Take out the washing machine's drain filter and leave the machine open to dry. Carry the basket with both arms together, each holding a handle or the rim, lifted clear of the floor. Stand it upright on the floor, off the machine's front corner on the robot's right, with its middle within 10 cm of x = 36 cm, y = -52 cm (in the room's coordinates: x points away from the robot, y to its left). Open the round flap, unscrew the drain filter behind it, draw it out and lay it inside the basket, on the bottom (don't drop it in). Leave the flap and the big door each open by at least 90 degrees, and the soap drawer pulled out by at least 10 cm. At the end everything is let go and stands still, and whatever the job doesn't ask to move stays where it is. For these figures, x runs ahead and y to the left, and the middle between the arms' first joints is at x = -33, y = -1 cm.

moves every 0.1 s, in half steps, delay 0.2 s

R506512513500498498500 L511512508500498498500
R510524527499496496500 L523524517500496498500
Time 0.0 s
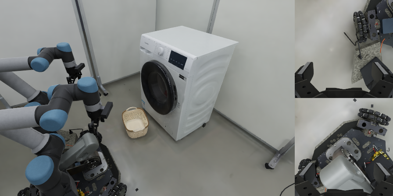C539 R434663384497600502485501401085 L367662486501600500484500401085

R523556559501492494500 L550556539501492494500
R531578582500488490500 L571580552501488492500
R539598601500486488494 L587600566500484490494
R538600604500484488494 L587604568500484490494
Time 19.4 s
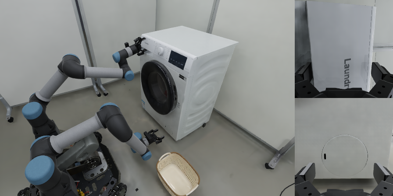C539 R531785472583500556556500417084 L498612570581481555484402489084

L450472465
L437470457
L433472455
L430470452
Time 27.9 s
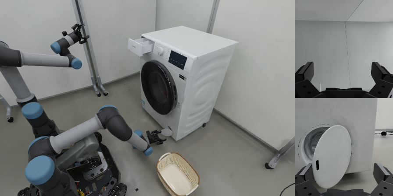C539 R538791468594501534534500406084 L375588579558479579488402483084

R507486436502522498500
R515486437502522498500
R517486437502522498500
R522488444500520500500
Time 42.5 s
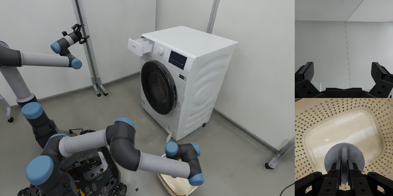C539 R545767375517599503521500402008 L375588579558479579488402483084

R502584500
R502570500
R502558502
R502540500
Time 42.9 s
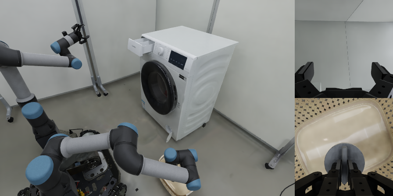C539 R544783375516599503521500402008 L375588579558479579488402483084

R502532500
R502520500
R502516502
R502506502
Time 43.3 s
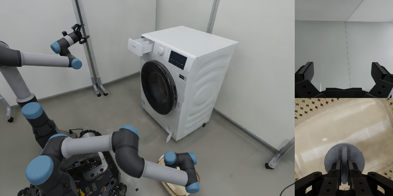C539 R544790375516599503521500402008 L375588579558479579488402483084

hold
R500502502500500500519
R500502502500500500519
R500502502500500500519
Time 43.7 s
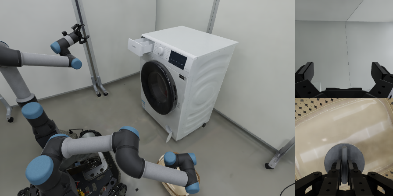C539 R545791375517599503521500402008 L375588579558479579488402483084

R500502502500500500508
hold
hold
hold
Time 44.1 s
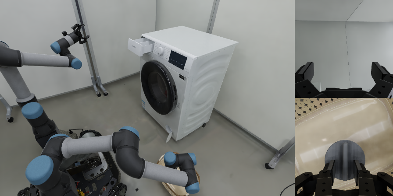C539 R545791375516599503521500402027 L375588579558479579488402483084

hold
R498486500
R496474499
R492438499
R492408501
R493380507501498496507
R496374515503496493507
R497370533506490487513
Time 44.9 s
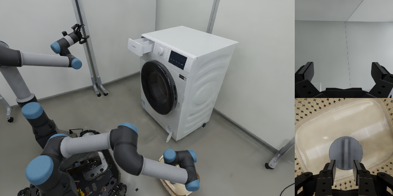C539 R543781375516599503521500402027 L375588579558479579488402483084

R497372547509486480507
R494376570516476471513
R494382582519470465508
R492390598522464456514
